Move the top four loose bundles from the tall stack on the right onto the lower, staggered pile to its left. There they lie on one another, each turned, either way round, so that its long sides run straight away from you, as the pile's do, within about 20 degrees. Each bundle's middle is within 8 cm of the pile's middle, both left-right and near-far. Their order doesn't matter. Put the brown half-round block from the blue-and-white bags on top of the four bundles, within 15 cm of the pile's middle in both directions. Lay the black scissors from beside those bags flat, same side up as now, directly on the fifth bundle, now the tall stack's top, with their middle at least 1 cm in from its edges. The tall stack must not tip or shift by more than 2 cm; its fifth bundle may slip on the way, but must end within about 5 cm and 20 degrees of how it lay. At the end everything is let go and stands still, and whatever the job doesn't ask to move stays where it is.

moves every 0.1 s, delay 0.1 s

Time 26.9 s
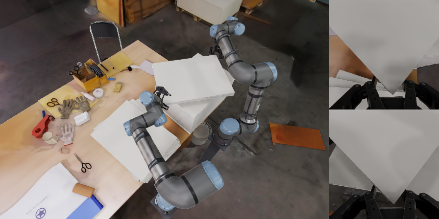C558 R597756526472587459418501558059 L494757421526587542583502444058

R478496482 L479493494502503500500
R478496481500502501500 L479493495502503500500
R479495481 L479493495502503500500
R480495480500503501500 L479493495502503500500
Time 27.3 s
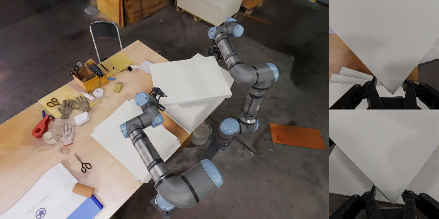C558 R593756522471587460419501559059 L488757419526587541582502443058

R480495480 L479493495502503499500
R480496479500503501500 L479493495502503499500
R480496480500503501500 L479493495502503499500
R480496480 L479493495502503499500
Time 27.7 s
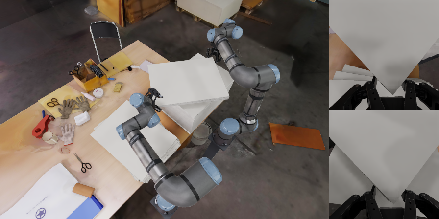C558 R589756518471587461420501561059 L483757417527587541581502441058

R480496480 L480494495502503499500
R481496480500503501500 L480494495502503499500
R481496479500503501500 L479494495502503500500
R481495479500503501500 L479494495502503500500
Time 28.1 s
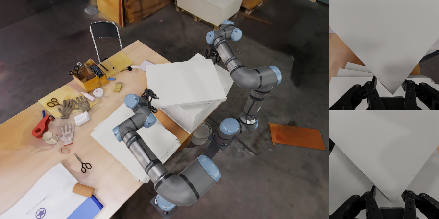C558 R586756514470587462422501562059 L477756415528587540580502439058

R481495478500503501500 L479494495502503500500
R481495478499503502500 L479494495502504499500
R481496478499503502500 L479495495502504499500
R481496478499503502500 L479495495502504499500
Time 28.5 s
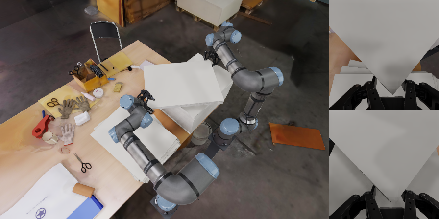C558 R582755510469587462423501564059 L472756413529587540578503438058

R481496479500503502500 L479495496501503499500
R481496479500503501500 L479495496501503499500
R481495479 L479494496501503500500
R480495478500503501500 L478494495501503500500
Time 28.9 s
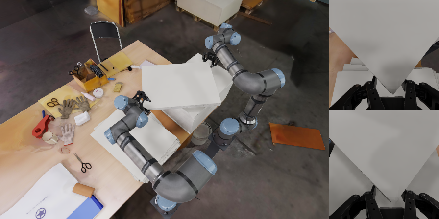C558 R579755506468587463425500566059 L466756412530587539577502436058

R480495478 L478494495502503500500
R480495478499503502500 L478495495502503499500
R480496478499503502500 L478495495502503499500
R481496478500503502500 L478495495502503499500
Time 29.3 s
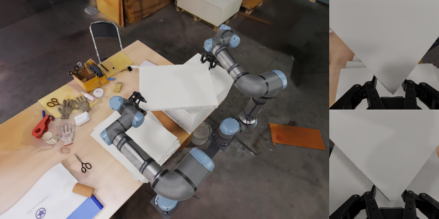C558 R575755501467587464426501568059 L460755410531587539575502434058

R481496478500503501500 L479495496502503499500
R481496478 L479495495501503499500
R480495479 L479495495501503499500
R480495479500502502500 L479495495501503500500
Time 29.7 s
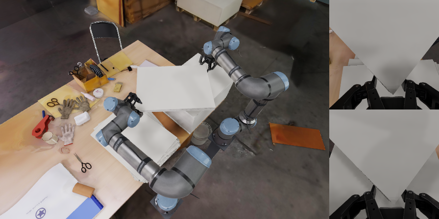C558 R572755497467587465428501569059 L455755408532587538574502432058

R479495479500502502500 L478495495501503500500
R479495478500502502500 L478495495501503500500
R479495478499503502500 L478496495501503500500
R479495478499503502500 L478496495501503499500
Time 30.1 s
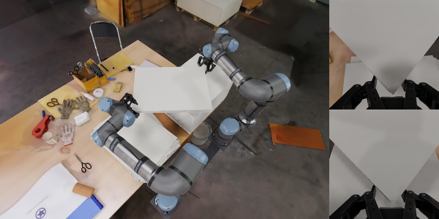C558 R568754492466588466429500571059 L449755406533587537572502431058

R479495479499502502500 L478496495501503499500
R479495479500502502500 L478496494502503499500
R479496480 L479496494502503499500
R479496480500502502500 L479496494
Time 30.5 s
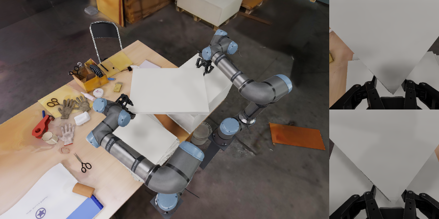C558 R564754488465587466431500572059 L443754404534587536571502429058

R479496480 L478495494
R478496480500502501500 L478495495501502500500
R478495480 L478495495
R478495480500502501500 L478495495501502500500
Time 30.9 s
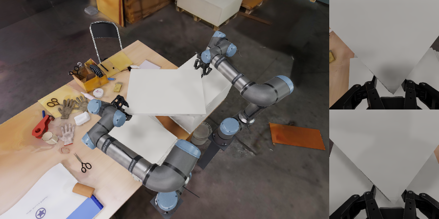C558 R560754484465587467432500573059 L438754402535587536569502428058

R478495480 L478496494
R478495480499502502500 L479496494501502500500
R478495480 L478496494
R477495480 L478496494501502499500
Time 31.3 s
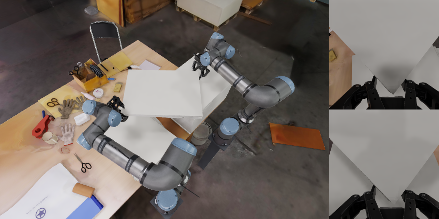C558 R555754480464588467433501574059 L432754400535587536568503427058

R477495481499502502500 L478496493
R477495481 L478496493501502499500
R477495481 L478496493
R477495481500502502500 L478497493501502500500
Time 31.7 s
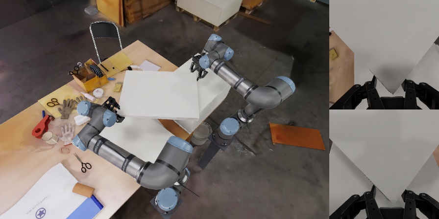C558 R551753476464587467434501575059 L427753398536586535567502426058

R477495482 L479497493
R477496482 L479497493
R476496482 L479497493501502500500
R476496483 L479497493
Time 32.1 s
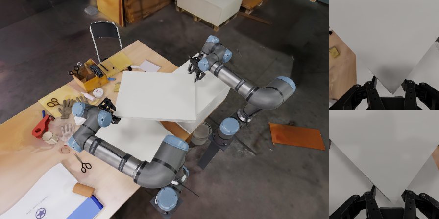C558 R546753473463587468436500576059 L421753396536587535566503425058

R475495483500501501500 L478497493
R475495483 L478497493
R475495483 L478496493501502499500
R476495483 L479496493
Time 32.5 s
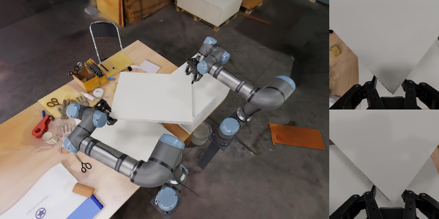C558 R541753469463588469436501577059 L415753394536587535566503425058

R476496483 L479496493
R476496484500501502500 L480497493
R476496485 L479497493
R475496485 L479498493
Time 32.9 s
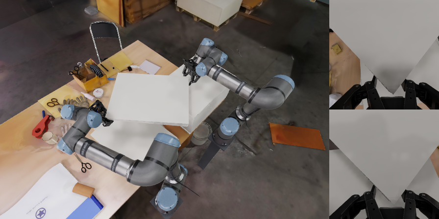C558 R536753466463588469437501577059 L410753392537586535565503424058

R475496485 L479498493
R475496485 L479498493
R475496485 L479497493
R475495486 L479497492500501500500
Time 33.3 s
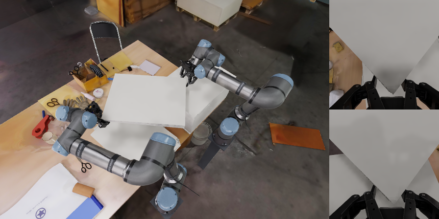C558 R531753463463588469437500578059 L404753390537586534565503424058

R475496486 L479497492
R474496486 L479498492
R474497487 L479498492
R474497487 L479498492
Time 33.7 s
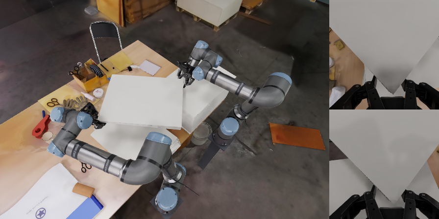C558 R526753461462587469438500578059 L399753388537587534564503423058

R473497488 L479498492
R473497488 L479498492
R473496488 L479498492
R473496488 L479499492
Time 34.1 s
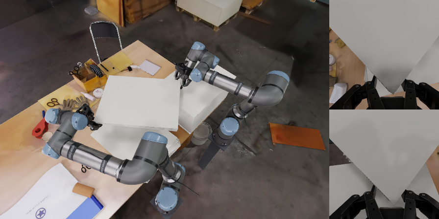C558 R521753458463588469437501578059 L393753385537587534564503423058

R473496488 L479499493
R473496488 L479499493
R473496489 L479499493
R472497489 L479499492
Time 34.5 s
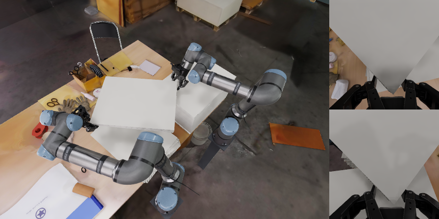C558 R515753456463588469437501578059 L388753383537587534564503423058

R472497489 L480500492
R472497489 L480500492
R472497489 L480500492
R472497490 L480500492
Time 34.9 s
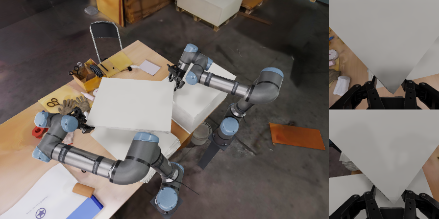C558 R509754454463588469437501578059 L382753381537587534564503423058

R472497490 L480500493
R472497490 L480501493501499499500
R472498490 L480502493
R472498490500498501500 L480503493
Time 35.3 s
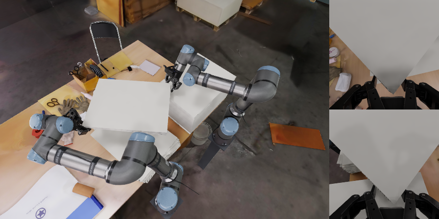C558 R504754453463588469437501578059 L377754379537587534564503424058

R472498491 L480503493
R472499490 L480504493
R472499490 L480504493
R472499490 L480504493
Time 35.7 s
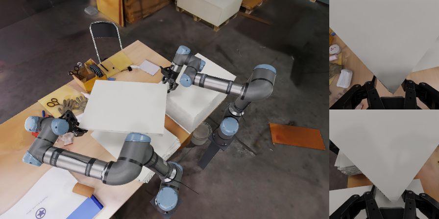C558 R498755451464588469437501577059 L372755377537586534565503424058

R473499490 L480504493
R474500490499498501500 L481505493
R474501490 L481507494
R475502490499498500500 L482509494
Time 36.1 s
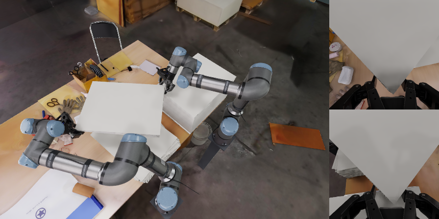C558 R493756450464588469436501577059 L366757374537586534565503424058

R475503490 L482510494
R476504490499498499500 L482510495
R476504490 L482511495
R476504490500498499500 L482511495
